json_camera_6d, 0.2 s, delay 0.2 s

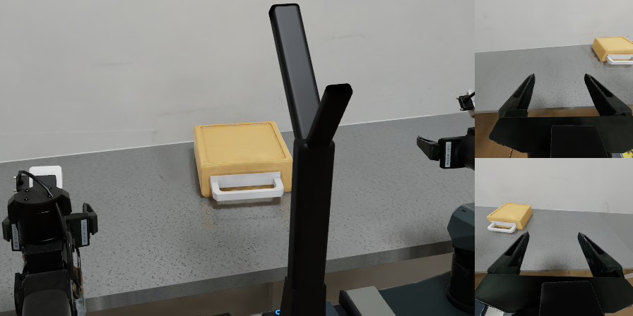R 360 -34 1106, -24 -29 93, 97 -14 21, 89. L -279 81 976, -23 -33 92, 97 -5 23, 89. Camera 695, 0 -89 -45
{"right": {"position": [0.360, -0.034, 1.106], "rotation": [-0.074, -0.947, -0.312, 0.968, -0.143, 0.207], "gripper": 0.089}, "left": {"position": [-0.279, 0.081, 0.976], "rotation": [0.027, -0.944, -0.329, 0.973, -0.050, 0.226], "gripper": 0.089}}

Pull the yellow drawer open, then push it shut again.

{"right": {"position": [0.345, -0.058, 1.113], "rotation": [-0.200, -0.952, -0.234, 0.932, -0.258, 0.255], "gripper": 0.089}, "left": {"position": [-0.279, 0.081, 0.976], "rotation": [0.027, -0.944, -0.329, 0.973, -0.050, 0.226], "gripper": 0.089}}
